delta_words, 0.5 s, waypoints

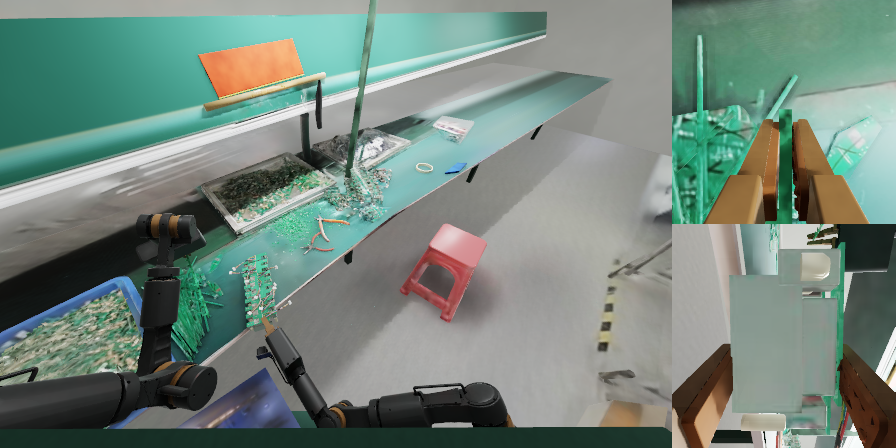R -190 640 270, -64 0 77, 0 -100 0, 39. L -480 577 470, -28 86 42, 80 -3 60, 5. Base. Camera 661, 0 69 73, 100 0 0

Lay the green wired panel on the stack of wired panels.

R right 0 tipaway 0 close 39 L left 51 down 11 near 40 tipnear 1 ccw 4 tipleft 2 close 5 B500500501
